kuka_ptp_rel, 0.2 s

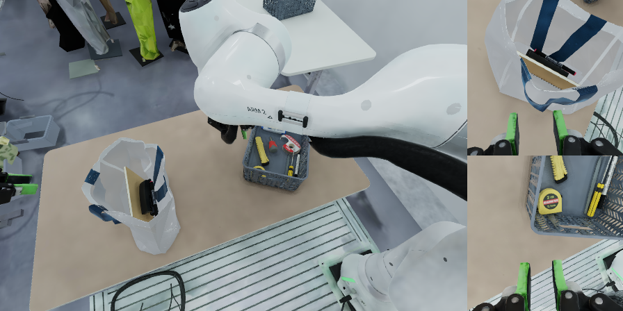R joints 20 7 16 -92 -9 89 59, 471 -118 281, -3 -19 -98, -36 -92 18, 19. L joints -47 -39 47 -125 -7 111 53, 467 381 339, 17 -57 -81, -85 -51 17, 33. Camera 133 20 774, 48 -17 -86, -35 -94 -1

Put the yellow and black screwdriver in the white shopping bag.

R: PTP_REL {A1 -1.12, A2 -0.87, A3 -1.00, A4 -1.39, A5 0.61, A6 -0.61, A7 -0.85}
R: GRIP(19.5)
L: GRIP(32.9)
